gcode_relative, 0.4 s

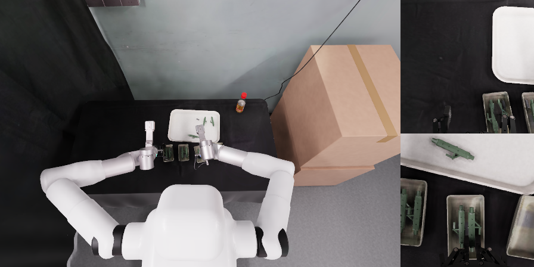R 427 -49 32, 25 5 -97, 21 -98 1, 9. L 461 206 93, 58 5 -81, 8 -100 0, 70. Camera -4 -22 1184, 45 -1 -90, 1 -100 1

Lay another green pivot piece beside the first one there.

T1 G91 G1 X0.4 Y0.0 Z0.1 A0.0 B0.0 C0.0 S2.0
T2 G91 G1 X0.0 Y0.0 Z0.0 A0.0 B0.0 C0.0 S70.3
